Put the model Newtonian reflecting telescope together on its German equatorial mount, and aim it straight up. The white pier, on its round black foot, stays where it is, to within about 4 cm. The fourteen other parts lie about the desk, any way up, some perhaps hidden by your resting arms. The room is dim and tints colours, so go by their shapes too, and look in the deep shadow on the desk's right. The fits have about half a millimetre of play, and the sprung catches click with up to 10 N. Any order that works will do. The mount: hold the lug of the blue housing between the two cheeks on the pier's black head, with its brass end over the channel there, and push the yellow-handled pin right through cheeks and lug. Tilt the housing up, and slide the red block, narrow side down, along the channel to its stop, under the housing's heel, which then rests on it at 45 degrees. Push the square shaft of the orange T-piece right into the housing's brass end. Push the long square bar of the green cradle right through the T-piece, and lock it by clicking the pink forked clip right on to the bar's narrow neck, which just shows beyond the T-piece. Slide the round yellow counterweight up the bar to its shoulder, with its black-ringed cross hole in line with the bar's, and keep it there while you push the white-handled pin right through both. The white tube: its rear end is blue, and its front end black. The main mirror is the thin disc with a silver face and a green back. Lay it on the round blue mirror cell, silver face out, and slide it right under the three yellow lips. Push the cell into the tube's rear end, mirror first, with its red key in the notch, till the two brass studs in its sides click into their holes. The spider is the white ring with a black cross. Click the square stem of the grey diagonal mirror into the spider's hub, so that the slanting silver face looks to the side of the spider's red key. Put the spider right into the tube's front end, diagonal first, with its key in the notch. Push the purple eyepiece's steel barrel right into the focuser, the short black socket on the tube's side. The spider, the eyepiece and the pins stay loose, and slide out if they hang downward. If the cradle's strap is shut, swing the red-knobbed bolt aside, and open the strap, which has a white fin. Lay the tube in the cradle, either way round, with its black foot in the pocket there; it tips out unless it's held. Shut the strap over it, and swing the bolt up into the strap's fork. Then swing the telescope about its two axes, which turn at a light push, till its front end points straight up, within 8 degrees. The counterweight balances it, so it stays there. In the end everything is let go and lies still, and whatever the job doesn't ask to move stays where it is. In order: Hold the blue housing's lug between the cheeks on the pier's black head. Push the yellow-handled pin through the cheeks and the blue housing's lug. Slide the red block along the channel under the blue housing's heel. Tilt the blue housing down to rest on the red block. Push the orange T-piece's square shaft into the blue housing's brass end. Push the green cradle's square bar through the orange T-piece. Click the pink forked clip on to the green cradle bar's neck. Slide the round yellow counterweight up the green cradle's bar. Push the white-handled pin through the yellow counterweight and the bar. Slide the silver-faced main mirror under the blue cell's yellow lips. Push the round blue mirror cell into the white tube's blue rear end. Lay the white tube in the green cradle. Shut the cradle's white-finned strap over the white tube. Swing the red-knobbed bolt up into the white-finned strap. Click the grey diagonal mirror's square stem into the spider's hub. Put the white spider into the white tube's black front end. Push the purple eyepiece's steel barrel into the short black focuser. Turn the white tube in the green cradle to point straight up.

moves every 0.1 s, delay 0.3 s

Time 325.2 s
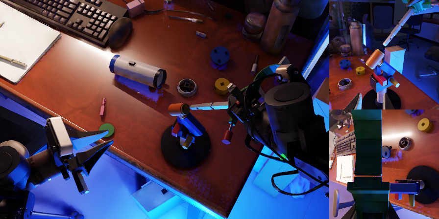C562 R531646329468559574562572469028 L470664321589501545545499411023

R503504501 L498498503501497500500
R503504501 L498497504502497500500
R503504501 L498497504502497500500
R503504501 L498497504502497500500
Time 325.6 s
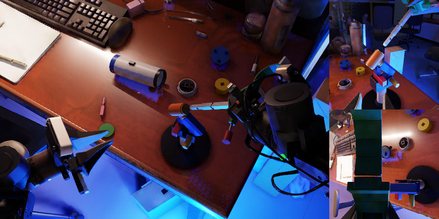C562 R531646329468559574562572469028 L470664321589501545545498411023

R501505501 L498497504502497499500
R500505501499502500490 L498497504502497499500
R498505501 L498497504502497500500
R497505501 L498497504501497500500
R497505501500501501490 L498497504501497500500
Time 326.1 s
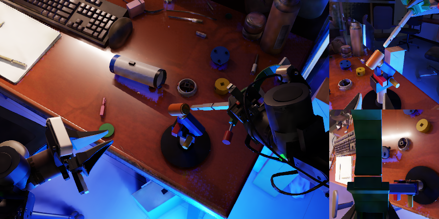C562 R531647329469560574562572468028 L470664321589501545545499411023

R497505500 L498496504502497500500
R498504501 L498496504502497500500
R498502501 L498496504502497500500
R498502502 L498496504502497499500
